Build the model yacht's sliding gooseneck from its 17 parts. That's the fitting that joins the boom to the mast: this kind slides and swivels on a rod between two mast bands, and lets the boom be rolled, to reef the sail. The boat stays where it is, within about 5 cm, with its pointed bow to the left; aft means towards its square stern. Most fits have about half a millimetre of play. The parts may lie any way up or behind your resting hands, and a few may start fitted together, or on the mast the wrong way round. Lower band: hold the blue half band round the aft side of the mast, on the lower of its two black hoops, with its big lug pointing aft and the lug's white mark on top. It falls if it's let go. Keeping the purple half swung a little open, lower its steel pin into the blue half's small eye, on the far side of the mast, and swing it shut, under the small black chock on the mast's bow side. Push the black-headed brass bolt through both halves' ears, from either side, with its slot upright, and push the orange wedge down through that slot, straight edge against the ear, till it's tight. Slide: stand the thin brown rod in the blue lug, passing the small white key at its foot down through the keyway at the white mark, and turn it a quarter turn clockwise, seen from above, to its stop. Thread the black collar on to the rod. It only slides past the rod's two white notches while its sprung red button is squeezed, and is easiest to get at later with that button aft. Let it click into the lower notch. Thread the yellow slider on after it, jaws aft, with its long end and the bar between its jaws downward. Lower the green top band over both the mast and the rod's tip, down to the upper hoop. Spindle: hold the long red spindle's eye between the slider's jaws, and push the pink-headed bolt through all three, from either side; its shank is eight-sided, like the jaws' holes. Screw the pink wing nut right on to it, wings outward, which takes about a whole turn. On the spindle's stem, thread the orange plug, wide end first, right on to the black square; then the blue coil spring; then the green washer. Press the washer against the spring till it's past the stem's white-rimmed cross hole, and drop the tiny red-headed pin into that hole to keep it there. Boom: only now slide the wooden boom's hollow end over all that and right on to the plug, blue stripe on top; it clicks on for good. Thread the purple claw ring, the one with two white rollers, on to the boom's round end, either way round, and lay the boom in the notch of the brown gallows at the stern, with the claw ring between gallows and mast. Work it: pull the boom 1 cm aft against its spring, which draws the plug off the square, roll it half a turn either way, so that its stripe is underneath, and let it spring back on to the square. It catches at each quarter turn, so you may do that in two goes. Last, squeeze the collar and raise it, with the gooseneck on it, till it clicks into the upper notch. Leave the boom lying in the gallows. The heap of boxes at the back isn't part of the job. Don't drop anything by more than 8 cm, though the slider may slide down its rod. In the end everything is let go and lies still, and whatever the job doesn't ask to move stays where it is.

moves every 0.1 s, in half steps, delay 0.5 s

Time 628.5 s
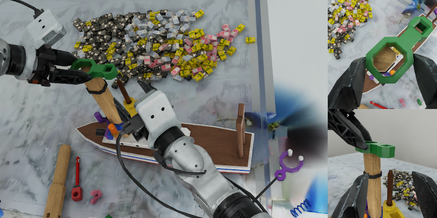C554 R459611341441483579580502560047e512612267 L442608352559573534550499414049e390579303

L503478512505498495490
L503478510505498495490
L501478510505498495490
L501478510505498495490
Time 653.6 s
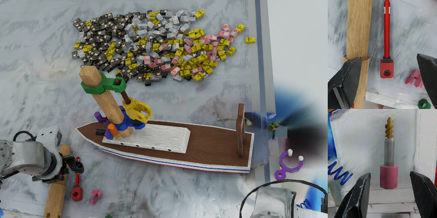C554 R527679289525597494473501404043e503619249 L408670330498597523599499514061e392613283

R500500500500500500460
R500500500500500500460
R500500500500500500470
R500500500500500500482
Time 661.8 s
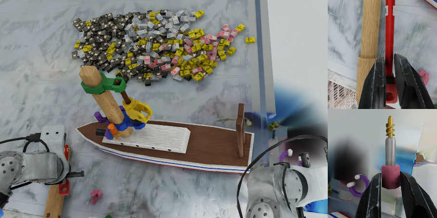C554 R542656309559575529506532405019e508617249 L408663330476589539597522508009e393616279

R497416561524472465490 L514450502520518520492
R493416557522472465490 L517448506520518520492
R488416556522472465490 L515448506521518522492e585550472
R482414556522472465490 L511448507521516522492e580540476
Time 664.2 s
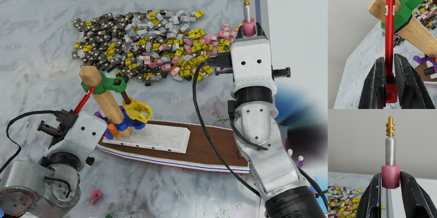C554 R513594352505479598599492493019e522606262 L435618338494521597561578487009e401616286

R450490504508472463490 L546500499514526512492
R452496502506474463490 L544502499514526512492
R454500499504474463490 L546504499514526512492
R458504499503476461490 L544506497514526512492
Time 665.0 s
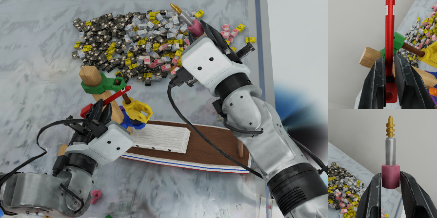C554 R492592353461483590583452527019e525600267 L451615338523505597544588485009e400608296

R478526499500478462490 L542514497514526512492
R484530498500480462490 L542518497514528512492
R488532497500480462490 L542520497513528511492
R492534499497480460490 L540522497513528511492
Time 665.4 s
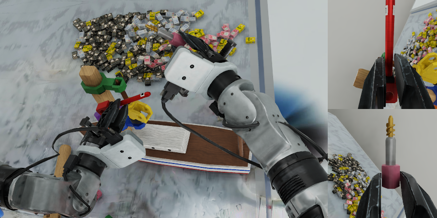C554 R484597352444495583564435540019e525598270 L458616338538500592535593485009e401604300

R494534501497480460490 L538524498514528512492
R502538502497482460490 L536526498516528512492
R508540501497484460490 L534530498516528512492
R514542502495486460490 L532534498514528512492
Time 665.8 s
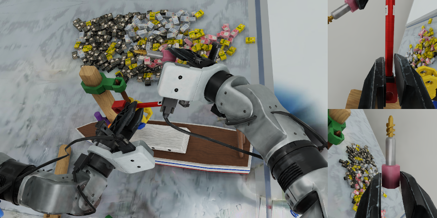C554 R479604350433512574541423550019e525595273 L465619338553498585525596487009e403600303

R519542504495486458490 L530534500514528514492
R523538505496488462490 L527534503514528512492
R523532505496490466490 L523530503513524511492
R519524508497492474490 L517526504511520509492
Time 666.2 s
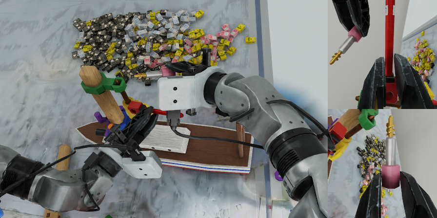C554 R478613348430532563514419557019e525593276 L471625337566497575516598490009e405599305

R513506511500496486490 L511512505509512505492
R511500511501498490490 L509510507507508505492
R513496511501498490490 L507508507507508505492
R514496512501498488490 L507510507507508505492
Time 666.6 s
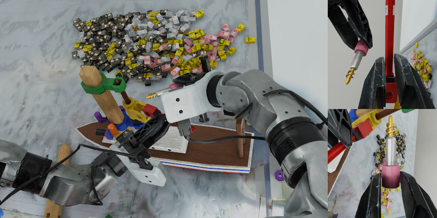C554 R480623347434552555489422561019e524591279 L476631336578498563507600494009e409599305

R512494515501498490490 L505508507506508503492
R508494513503500494490 L507506507506506503492
R508492513503500494490 L505504505506506503492
R508490513504500496490 L505506505506504503492
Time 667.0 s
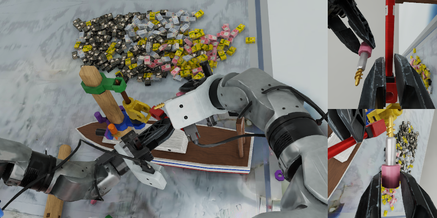C554 R482628346439561550477426563019e523591280 L478635336582499557503600496009e410600305

R508490513503500494490 L505506505504504504492
R508488515 L505504507
R504484516 L503502506
R502482516 L501498506
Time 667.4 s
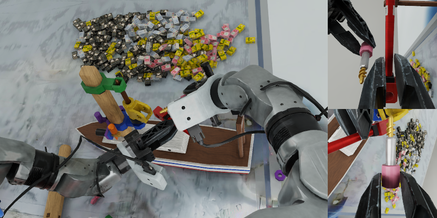C554 R484630346442566547471429564019e522590281 L479637336585500553501600498009e412600305

R500480516 L498498504
R500478516 L500498504
R500478516 L499498506
R500478516 L499498506
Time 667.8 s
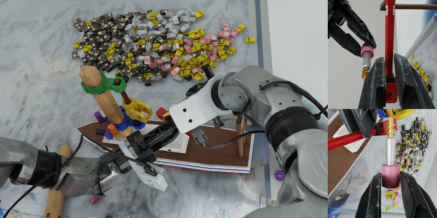C554 R485632346444569546467431564019e522590282 L480638336586501551500600499009e413600305

R500478516 L499498506
R500478516 L499498506
R502478516 L499498506
R500478514 L499498506
R499482512 L499498506
R499482510 L500498504
R501484510 L500498504
R499484510 L500498504
R501484512 L500498504
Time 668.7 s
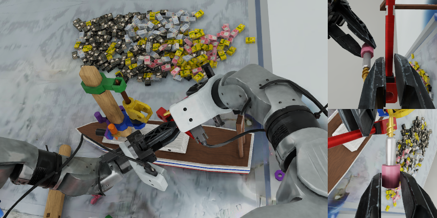C554 R485632346445569546467431564019e522590282 L480638336586501550500600499009e413600305

R501484512 L500498504
R501484510 L500498504
R499484510 L500498504
R499482510
R499484510
R499484510
R499484510
R501484510
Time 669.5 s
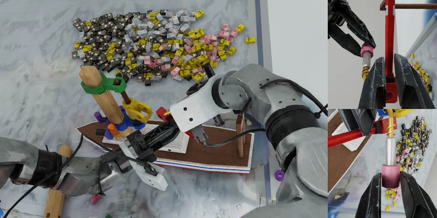C554 R485632346445569547467430564019e522590282 L480638336586501551499600500009e413600305

R501484512
R501484510
R501484510
R501484510 L492498499
R501484510 L488498499500498502492
R501484510 L484498498
R499484510 L489496495
R501484510 L490498497
R501486510 L490498497
R501486508 L488498497
R501486508 L489498495
R499488508 L494498497
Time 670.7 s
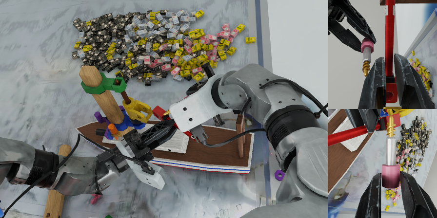C554 R485632346445569547467430563019e522590282 L478638337585501552499600500009e411600305

R499488508 L498498496
R499488508
R499488508
R499488508
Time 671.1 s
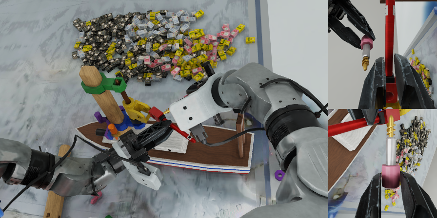C554 R485631346445569547467430563019e522590282 L476638337585501552498600500009e410600305

R501490506
R501490506
R499490506
R501490506
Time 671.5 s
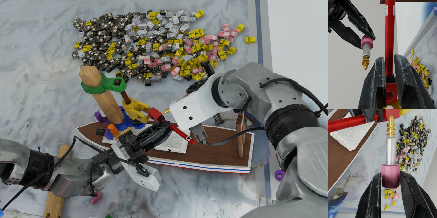C554 R485631347445569547467430563019e522589282 L476638336585501552498600500009e410599305

R501490506
R499490506
R499490506
R501490506
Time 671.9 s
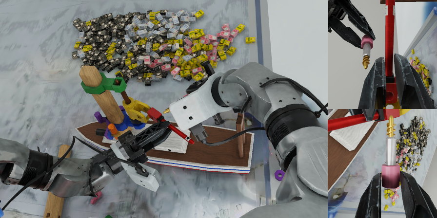C554 R485631347445569547467430563019e522589282 L476638336585501552498600500009e409599305

R501490506
R501490506
R501490506
R501490506
R501492506
R501494506
R500496504
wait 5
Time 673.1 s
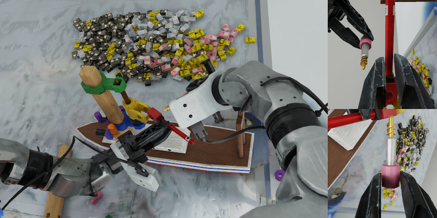C554 R486630347444568548468429563019e522589282 L476637336586501552498600501009e409599305

hold
hold
hold
L496500498
L494502497
L496502496
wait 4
L498504498
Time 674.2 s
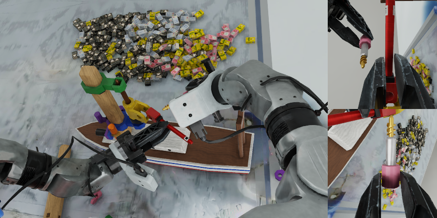C554 R485630347444568548468429563019e522589282 L475637336585501552498600501009e409599305

L498502498
L500502498
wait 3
L498500498
L496502498500498498492
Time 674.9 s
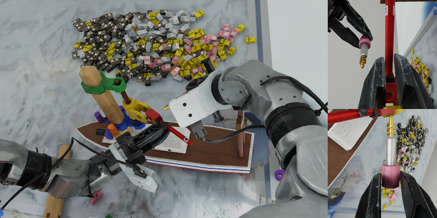C554 R485630348444568548468429563019e522589282 L475638336586501552498600501009e409599305

L492502497
L490500499
L490498499
L490500497
L490500497
L492500497
L494500499
hold
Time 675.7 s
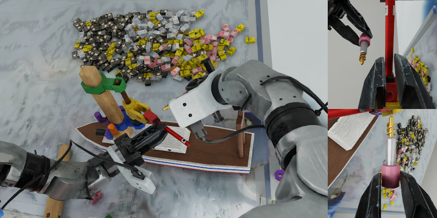C554 R485630348444568548468429563019e522589282 L473638336585501553499600501009e408600305

hold
hold
hold
hold
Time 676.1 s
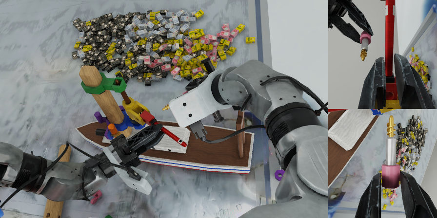C554 R485630348444568548468429563019e522589282 L472638335585500553499600501009e407599305

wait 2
L496500500500504500492
L494500501500508500492
L490500501500510500492
L488498503502510500492
L490498503502506500492
L492498503502508502492
L491498505502508502492
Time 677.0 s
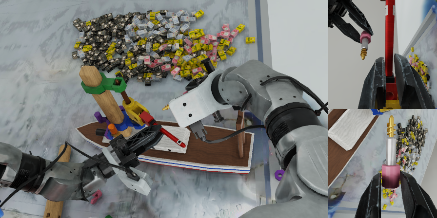C554 R485630348444568548468429563019e522589282 L471638335586501551499600500009e406599305

L488498503502512502492
L487500506502510502492
L491500505502508500492
L493500505502508500492
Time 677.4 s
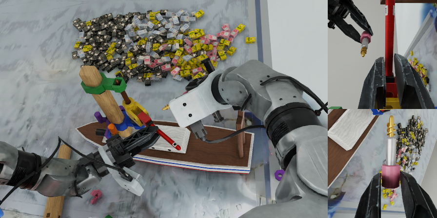C554 R485630348444568548468429563019e522589282 L470638334588500547500600500009e405598305

L491500505502510502492
L490502501500514502492
L488500501502514502492
L490500503502510502492
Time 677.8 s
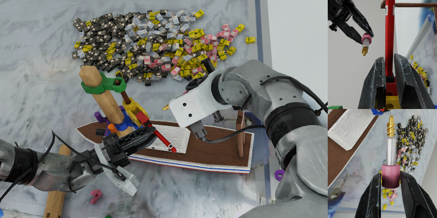C554 R485630348444568548468429563019e522589282 L468638334591500541500600500009e405597305

L490500503502510502492
L491500505502512502492
L489500505502514502492
L489500505502514502492
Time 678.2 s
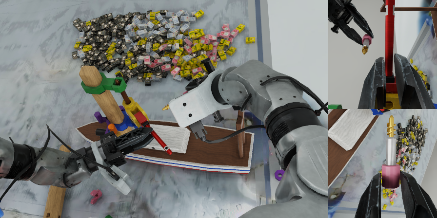C554 R485630348444568548468429563019e522589282 L467638334594500535500600500009e405597305

L491500505502510502492
L495498507
L497498506
L499498506
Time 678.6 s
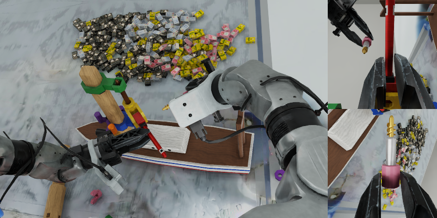C554 R485630348444568548468429563019e522589282 L465638333596500527499600500009e406597306

L499498508
L499498508
L497498508
L499498508
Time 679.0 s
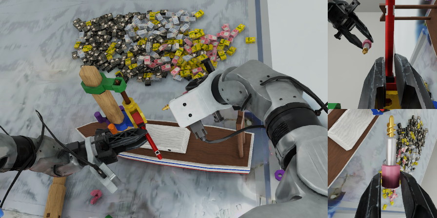C554 R485630348444568548468429563019e522589282 L464639333598501522499600500009e407597306

L499498508
L499498508
L499498508
L499498508
L499498506
L498498504
L498498504
L498500504
L499498506
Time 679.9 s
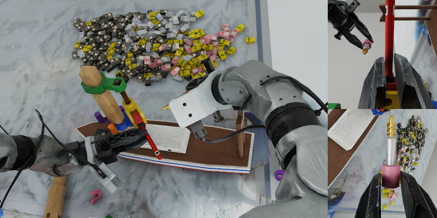C554 R485630348444568548468429563019e522589283 L464639333598501521499600501009e407597306

L499498506
L500500504
L500498504
L498498504
L498498504
L499500506
L499500506
L499498506
L498498504
R491510507498500502490 L496498504
R481520512 L496498502500502500492
R476526517496500504490 L494498503500506500492
R480530516 L494498503500508500492
R482530516496500502490 L494498503502506500492
R486528514 L494500503502504500492
R489524509496500500490 L494500503
R496516504 L496502502
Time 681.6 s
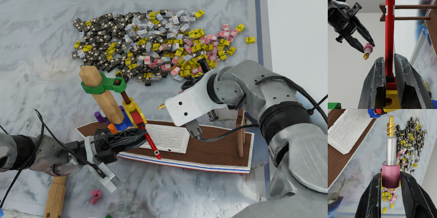C554 R483631349443567548470428563019e520590284 L464638333598501520499600501009e407597306

R496514502 L496502502500502502492
R494512503500498500490 L496500502
R490512503 L496500502
R494512503 L496500502500502500492
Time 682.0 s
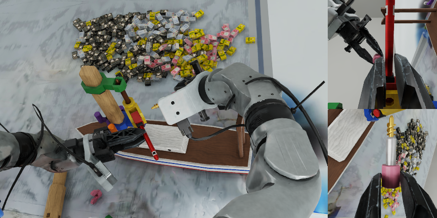C554 R479635352441566547472429564019e515592288 L463638333599500516500600501009e408598306

R494512503498498500490 L496500504
R494512501 L497500506
R496512500 L496500504
R500510498 L496500504
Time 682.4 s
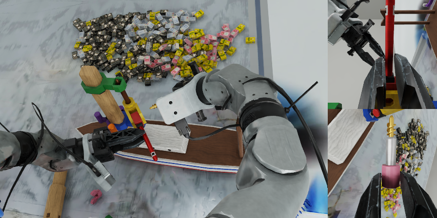C554 R477637353441566547473429565019e512593290 L463638333599500515499600501009e409598306

R498506498 L496500504
R500504498 L498500504
R500506496 L498500504
R500506496 L498502504
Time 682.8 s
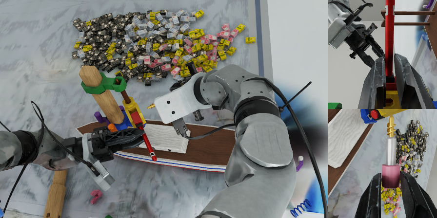C554 R476638354440565547473429565019e509593292 L463638333599500513500600500009e409599306

R498504496 L498500504
R500506496 L498500504
R500504496 L496500504
R500504496 L496500504
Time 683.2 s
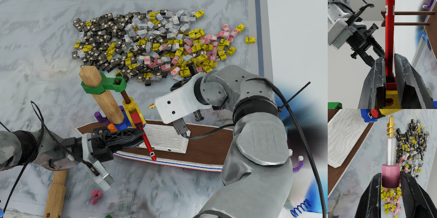C554 R476638355440565547474429565019e508593292 L463638333599500513500600500009e409599306

R498504496 L496500504
R498504496 L496500504
R500504496 L496500504
R500504496 L496500504
